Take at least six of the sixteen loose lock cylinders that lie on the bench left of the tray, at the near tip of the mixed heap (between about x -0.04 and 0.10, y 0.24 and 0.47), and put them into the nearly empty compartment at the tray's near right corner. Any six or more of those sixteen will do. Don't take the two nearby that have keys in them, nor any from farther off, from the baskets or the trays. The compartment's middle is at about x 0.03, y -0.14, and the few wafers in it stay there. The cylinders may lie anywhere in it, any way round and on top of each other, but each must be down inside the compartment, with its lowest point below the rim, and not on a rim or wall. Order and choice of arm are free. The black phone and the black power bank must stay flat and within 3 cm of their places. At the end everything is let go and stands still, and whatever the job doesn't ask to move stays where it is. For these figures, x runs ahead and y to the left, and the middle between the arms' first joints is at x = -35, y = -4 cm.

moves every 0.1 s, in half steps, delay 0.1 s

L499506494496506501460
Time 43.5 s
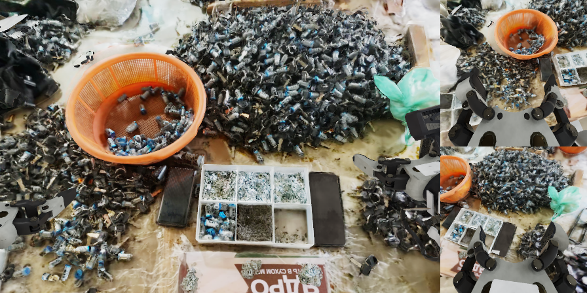C566 R571623306478556580596501526121e628635210 L427619290514558581599500483121e418630176

L497512490492512501460
L493520481486518502460e455454477
L490526474483522506460e442440469
L483540465478530511462
L486546460474534510476
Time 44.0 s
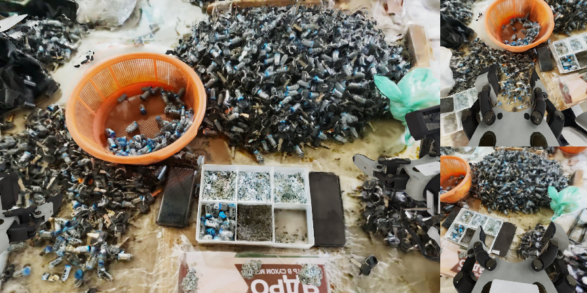C566 R571623306478556580596501526121e628635210 L428623285525566571594501467056e410621173

L480552455470540514491e447418486
L483554451469546518500e441398490
L477560446468548524500
L480562445468550526500
L481560449472550528500e469410522
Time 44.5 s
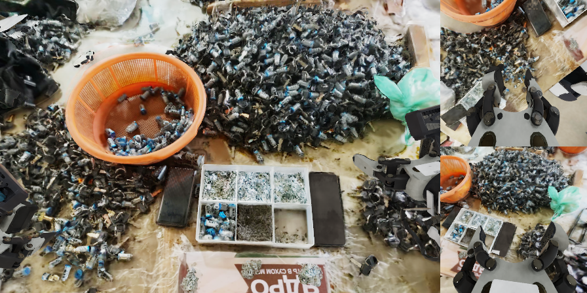C566 R571623306478556580596501526121e628635210 L424637272535585538572501431040e399603172

L482558453475552531500e478426527
L480562453477550533500
L484562459481548532500
L493564467487540533500
L493536479493528517500e488412514
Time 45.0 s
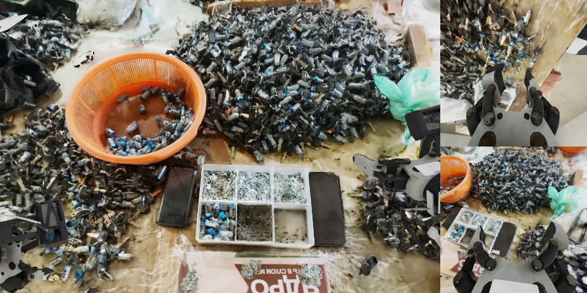C566 R571623306478556580596501526121e628635210 L420653261519598508535501406040e395590179

L495538479495526520500e493422519
L484522488496522512500e497428520
L486540484494528515500e502428531
L482554483493534519500e504432543
L480560483493532521500e506448543
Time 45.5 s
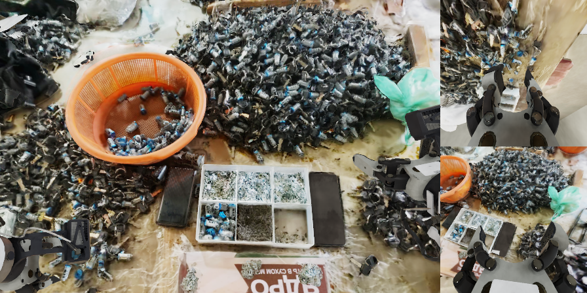C566 R571623306478556580596501526121e628635210 L421660258509600503520501402040e394578183

L478562485495526520500e507462539
L479548489496516514500e504476527
L489526494497504506500
L498508502
L500504500
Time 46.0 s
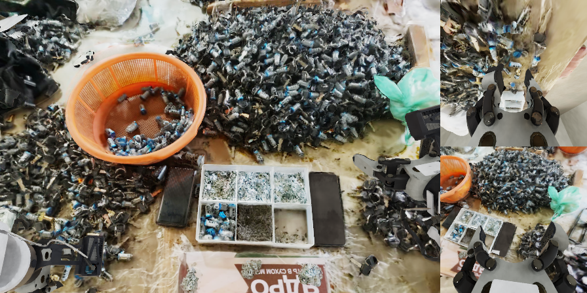C566 R571623306478556580596501526121e628635210 L419670256500600500506500400040e395573189

hold
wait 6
L500506498500502500500
L500510498
L498512498500504500500
L498512500
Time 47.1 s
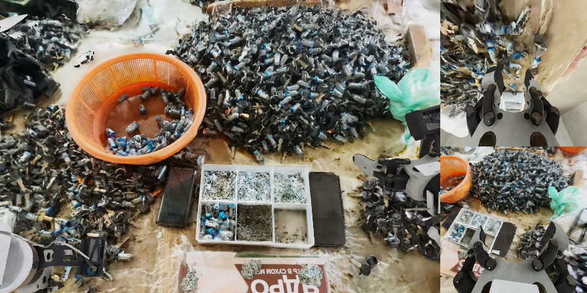C566 R571623306478556580596501526121e628635210 L419672256500600500505500400040e395573190

L498512498500504500500
L498512498
L498512498500504500500
L498512498e502490512
L498512498498504500500e504486513
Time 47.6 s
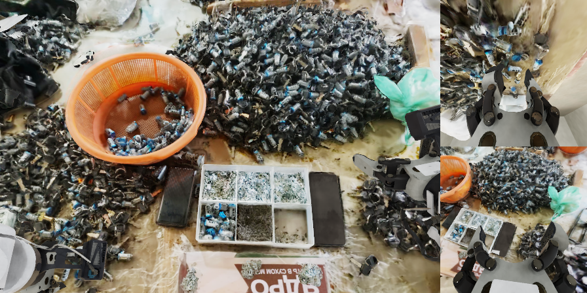C566 R571623306478556580596501526121e628635210 L419675256500600500502500400040e395574191

L496508501
L497508504
L500510502
L500512500
L500510498
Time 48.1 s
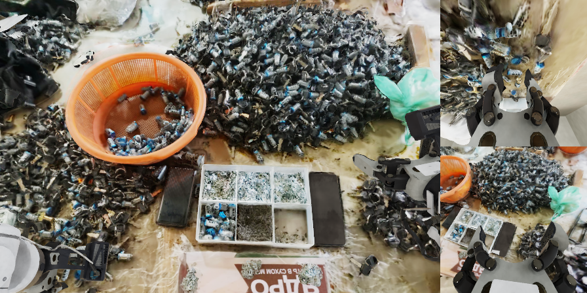C566 R571623306478556580596501526121e628635210 L419678256500600499501499400040e396572193

L498510498
L498506500500500500460e505486511
L500502500500500500460e505482511
L500500500500500500468
L500500500500500500468
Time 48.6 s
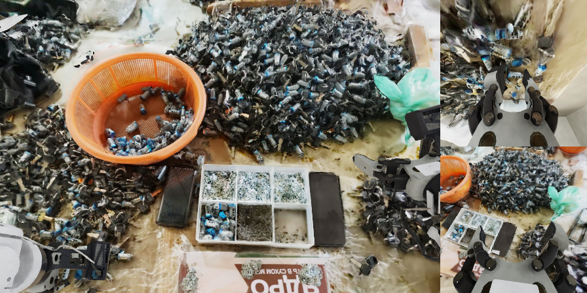C566 R571623306478556580596501526121e628635210 L419679256501600500501500400032e397571195

L500498500500500500468
L500496498
hold
L500480500
L500462500
L511432506
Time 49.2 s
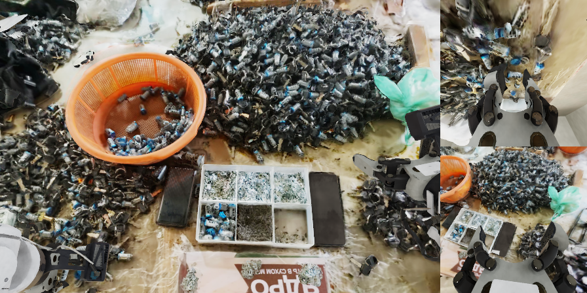C566 R571623306478556580596501526121e628635210 L418677256501600499501499400032e397570194

L523408509
L566416521
L603436531
L625464528502506500490
L629484529502508502490
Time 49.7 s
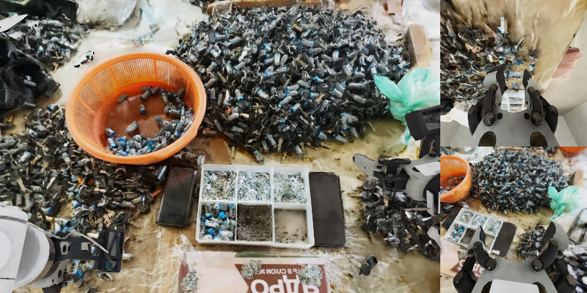C566 R571623306478556580596501526121e628635210 L434660259501600500502500400032e399564197

L632494525500506502490
L632496525498506502490
L632496525498506500490
L632494527e572504589
L632494527500506502490e575516581
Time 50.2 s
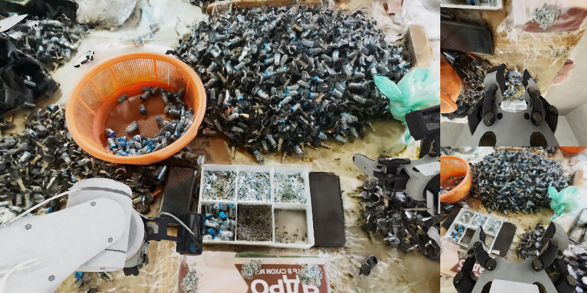C566 R571623306478556580596501526121e628635210 L467659266501600499500499400032e414557221

L635496527
L635496527
L632496527
L634494527502504500490e599530555
L634494527e602536547
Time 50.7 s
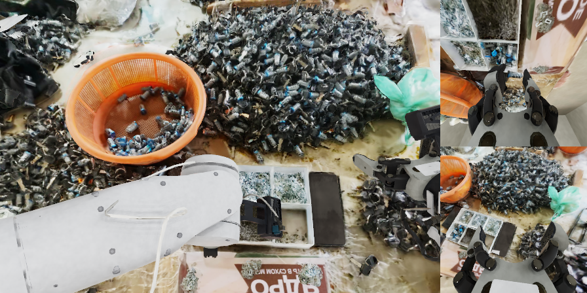C566 R571623306478556580596501526121e628635210 L500658273500600499498499400032e437561240

L638496524
L636496525
L622520523
L610544522500502500490
L565566509
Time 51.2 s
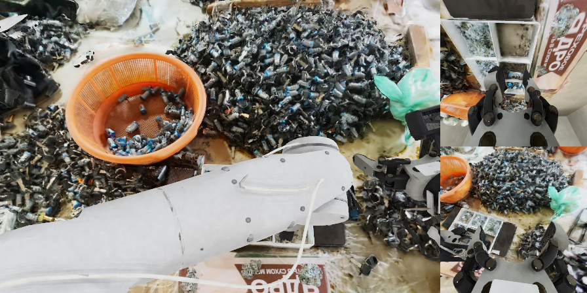C566 R571623306478556580596501526121e628635210 L532660280500600500497500400032e464569247

L526576504
L500562500
L500542498
L500520500498502500514e498524500
L498510500498502500508e496518499
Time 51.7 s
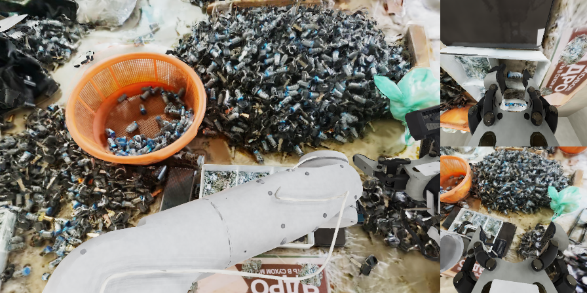C566 R571623306478556580596501526121e628635210 L538673281500600500496500400033e474578247

L500502500500500498506
hold
hold
hold
hold
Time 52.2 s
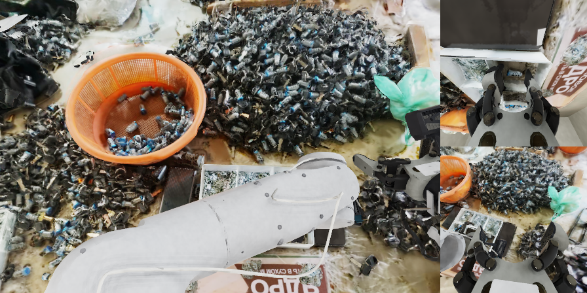C566 R571623306478556580596501526121e628635210 L538674281500600500495500400040e473580247

L500480500
L500464500
L490434501
L476414497
L433430490500498500482
L394460481500498500482
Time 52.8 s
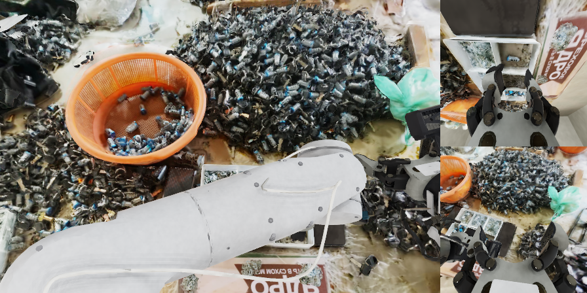C566 R571623306478556580596501526121e628635210 L534661280501600499495499400037e466573247

L370488475500498502489
L368500473
L367504471
L367504471
L367504471
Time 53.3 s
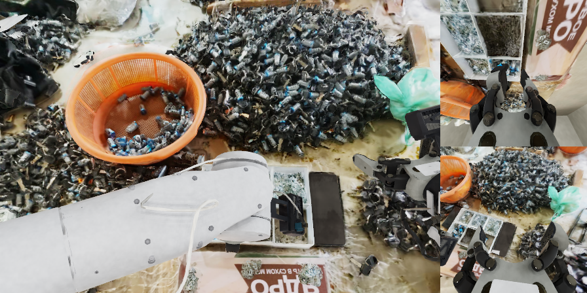C566 R571623306478556580596501526121e628635210 L503659274500600500496500400023e438566241

L367504469e389510432
L369504469500496500500e394516422
L371508467
L371508469
L369506469
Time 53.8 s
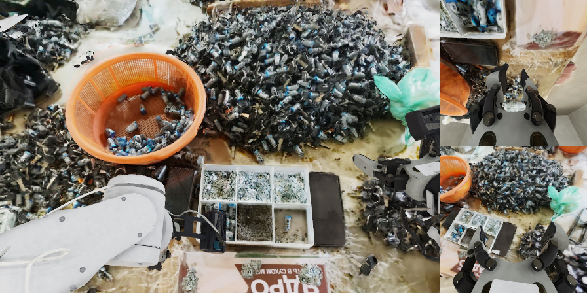C566 R571623306478556580596501526121e628635210 L470660267500600500497500400023e412568222

L371504471
L371504469
L371504471500496500500e454526396
L371506471e465526402
L371510471500494500500
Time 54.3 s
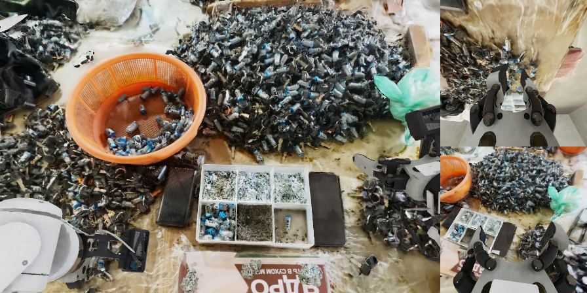C566 R571623306478556580596501526121e628635210 L437661260500600500496500400023e398570198

L369514471
L386530476
L394548479e500478486
L436550483
L483544493
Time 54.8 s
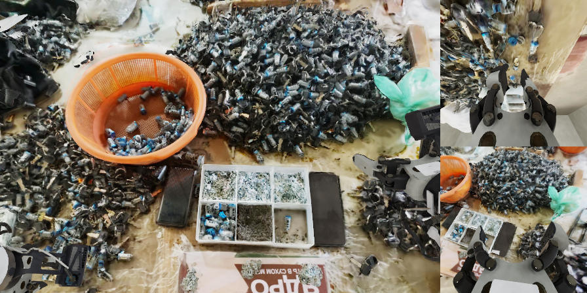C566 R571623306478556580596501526121e628635210 L412669254500600500499500400023e396565188

L499526496
L497510495
hold
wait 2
L498506498
L500512498
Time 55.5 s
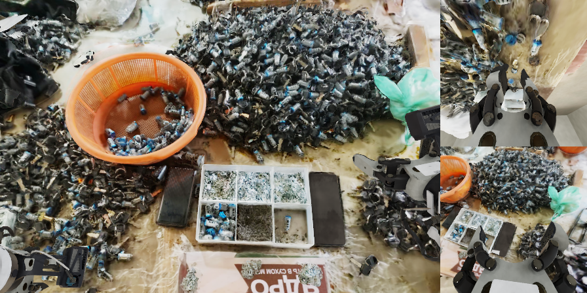C566 R571623306478556580596501526121e628635210 L410673254500600500499500400023e396565191

L500514498498502500500
L498514498e510480526
L498512500e512476528
L496508499
L498510500
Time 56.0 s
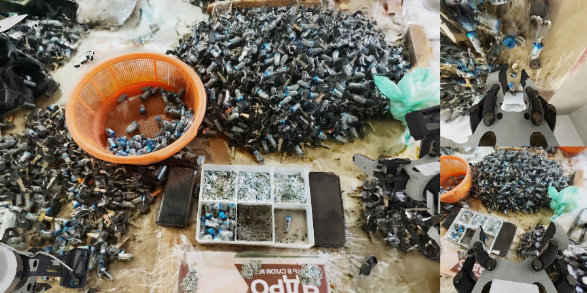C566 R571623306478556580596501526121e628635210 L411676254500600499498499400023e398562195

L498512500
L498512498e511482524
L500510500e514478528
L496504499498502502476
L498500500500500500477
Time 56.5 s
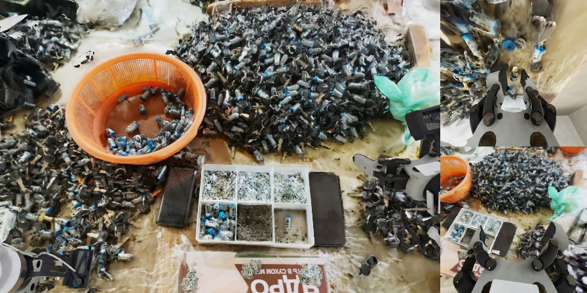C566 R571623306478556580596501526121e628635210 L411679254500600499498499400017e400560199

L498500500500500500488
L500500500500500500489e505492507
L500500500500500500489e505492507
hold
hold
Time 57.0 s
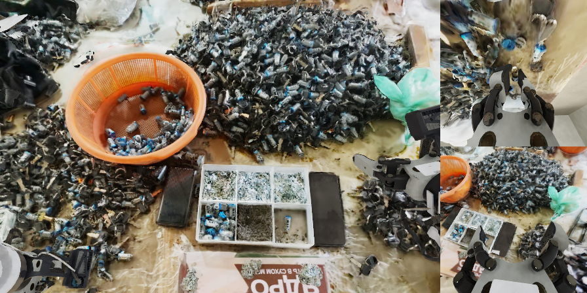C566 R571623306478556580596501526121e628635210 L410679254500600499497499400011e400558200

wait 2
L500482500
L500462500
L514430504
L527406508e512444475
L574420519e532428515
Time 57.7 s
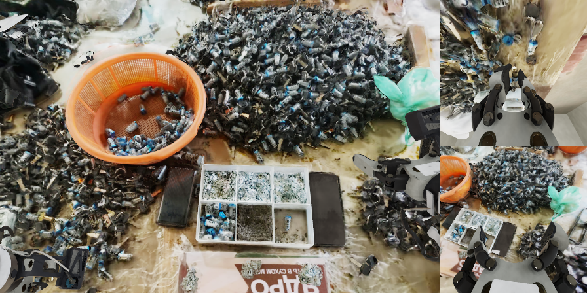C566 R571623306478556580596501526121e628635210 L412669253501600498498498400011e401555197

L606442523
L631472519
L634488521
L637500516498506502490
L639500516498506502490
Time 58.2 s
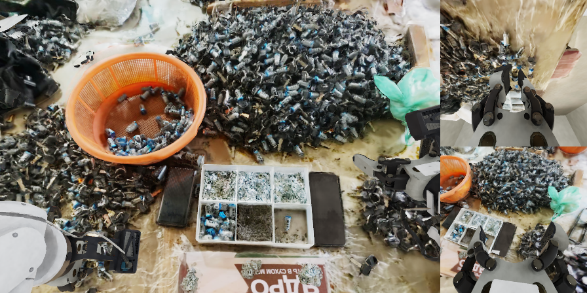C566 R571623306478556580596501526121e628635210 L441659259501600500499500400011e413541209

L639500518e564502578
L639500518e564512572
L641500520
L640498522
L640498522502506500490
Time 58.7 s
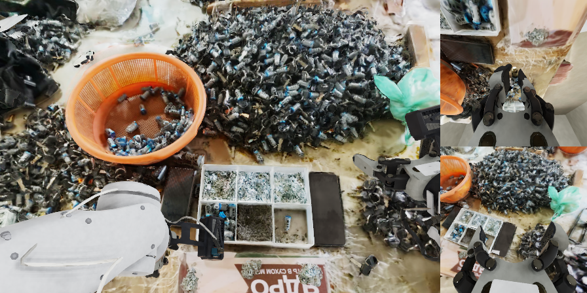C566 R571623306478556580596501526121e628635210 L476658264500600499498499400011e431541228

L640500522e581532556
L641500520e579544552
L645500521
L645498521
L643498520
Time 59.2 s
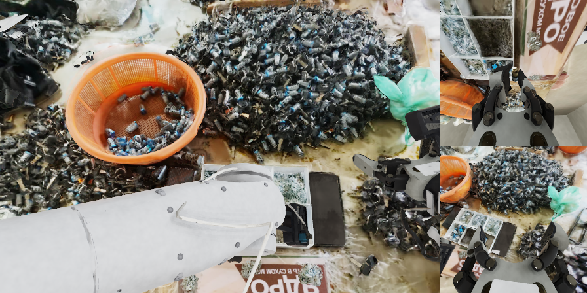C566 R571623306478556580596501526121e628635210 L511657270500600499496499400011e454548240

L639510520e597566528
L633524519e592582521
L590554509
L548574501
L512566500
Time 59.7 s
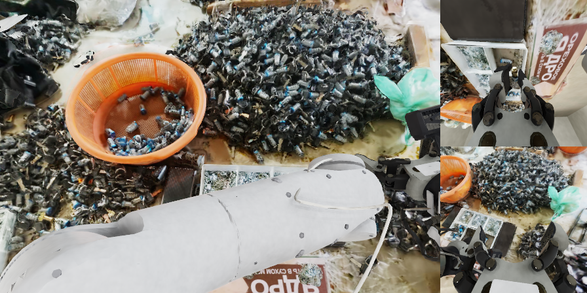C566 R571623306478556580596501526121e628635210 L539663275500600500496500400011e475562246

L505548497e501550506
L500524500500500500514e491538505
L503512496498500500512
L502502500500500500509
hold
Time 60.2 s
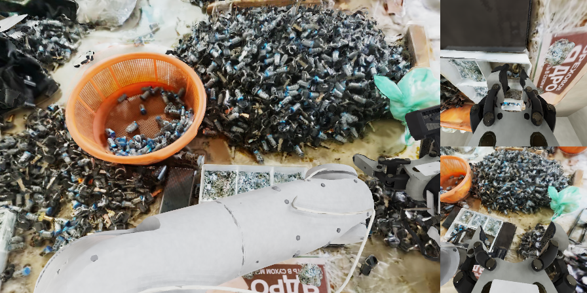C566 R571623306478556580596501526121e628635210 L540672275500600500496500400021e477570247

hold
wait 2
L500482498
L500462498
L476436501500492500500
L449420501500486500500e429458500
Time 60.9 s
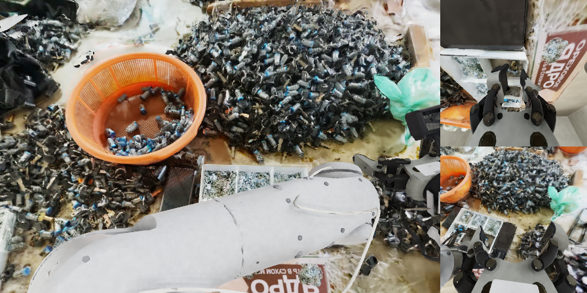C566 R571623306478556580596501526121e628635210 L539667274500600499496499400022e474568246

L405446501500470500518e391470497
L378480495500458498518
L356500490500450500511
L356504488500444500500
L356506488498440500500e369510457
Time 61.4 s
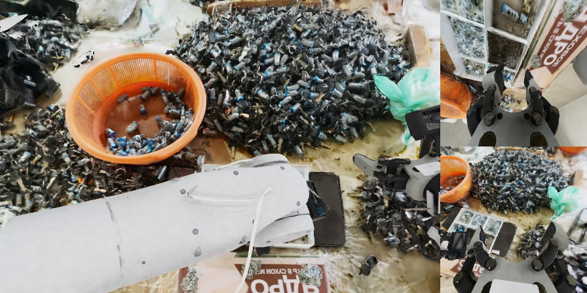C566 R571623306478556580596501526121e628635210 L512659273500600500530500405038e448561243

L358506490498436500500e372520447
L361506486498432498500
L361506484498430498500
L360506488500432500500
L360506490500432500500
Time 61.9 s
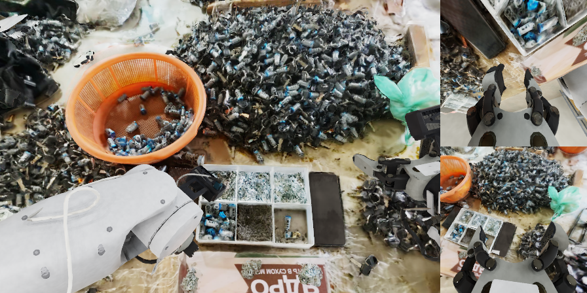C566 R571623306478556580596501526121e628635210 L477660271500600500579500438038e419564229

L360506488500434498500e418530408
L358506490500436500500e427534405
L361510486498442500500
L360512490500448498500
L382532491500458500500
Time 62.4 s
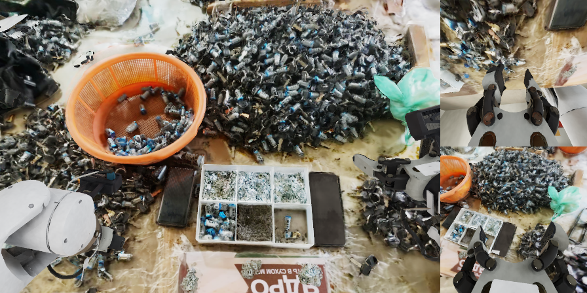C566 R571623306478556580596501526121e628635210 L441662268500600500599500488038e402569208

L404554492500466500500
L449558491498482500500
L479552493498492500500
L501528496e500518502
L498510498e498512498
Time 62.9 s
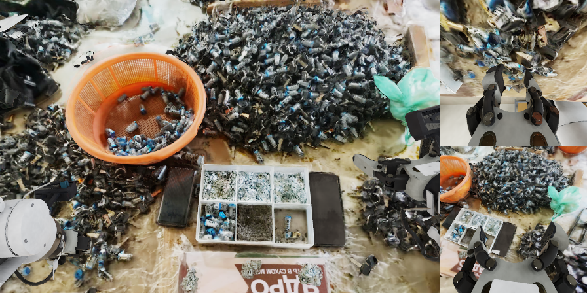C566 R571623306478556580596501526121e628635210 L426673267500600500600500508038e399573202

hold
hold
hold
hold
hold
hold
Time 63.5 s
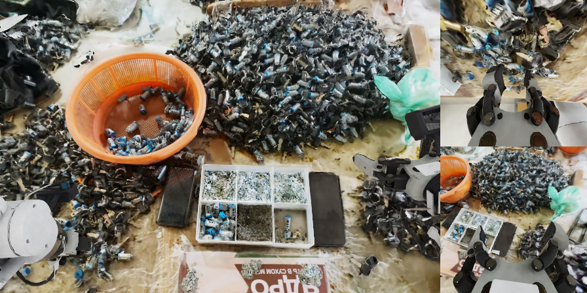C566 R571623306478556580596501526121e628635210 L426673267500600500600500508038e399574202

hold
L500506500
L500510498
L500512500
L502510500
L502510500
L502512500
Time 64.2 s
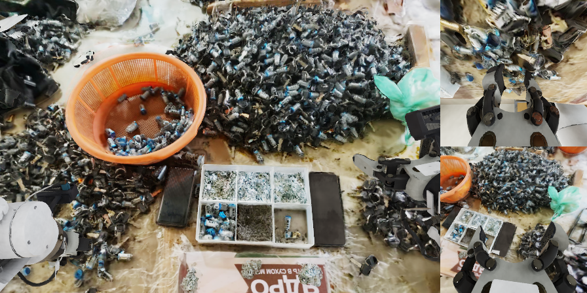C566 R571623306478556580596501526121e628635210 L425675267500600500600500508039e399575202

L502514500
L502514498
L502514498
L502512500
L500500500
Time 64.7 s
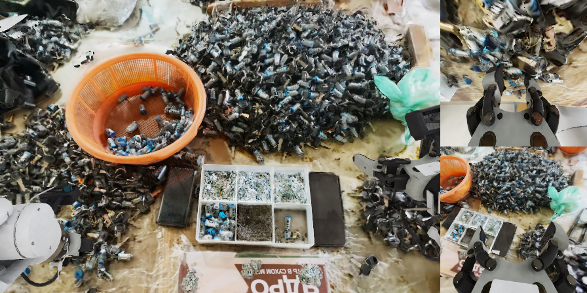C566 R571623306478556580596501526121e628635210 L425678267501600500600499509039e399576203

L500500500
hold
hold
L502502500500500500461
L502502500500500500461
